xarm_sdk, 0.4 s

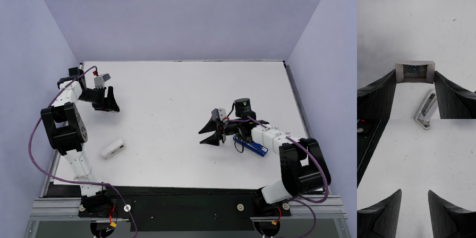R 249 -76 125, -9 98 -18, 100 9 -1, 43. L 423 316 76, 30 -60 -74, -31 -80 52, 54. Camera -157 10 951, 51 1 -86, -1 -100 -1
right.set_servo_cartesian([249.0, -76.4, 125.4, -175.6, -79.6, 90.8])
right.set_gripper_position(396)
left.set_servo_cartesian([422.6, 316.5, 76.0, 145.3, -25.0, -5.0])
left.set_gripper_position(505)

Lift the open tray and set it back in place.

right.set_servo_cartesian([249.1, -76.3, 125.5, -176.0, -79.6, 91.2])
right.set_gripper_position(390)
left.set_servo_cartesian([425.0, 318.0, 74.8, 151.2, -27.9, -7.7])
left.set_gripper_position(403)
